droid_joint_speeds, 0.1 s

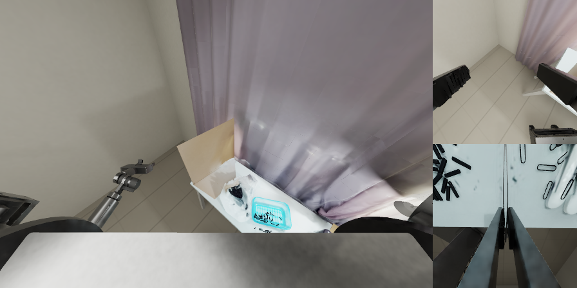R joints 66 -86 -68 -55 9 33 32, 63 -471 49, 0 0 -100, -66 -76 0, 5. L joints 83 80 -92 -80 12 43 -20, 634 530 363, 74 0 -67, 0 -100 0, 96. Torso joints 477. Base. Camera 61 0 1237, 66 1 -75, 0 -100 -1

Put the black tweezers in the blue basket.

[0.04, -0.05, 0.08, -0.71, -0.16, 0.74, 0.08, 1.00, 0.00, 0.00, 0.00, 0.00, 0.00, 0.00, 0.00, 0.00, 0.000, 0.000, 0.000, 0.00]
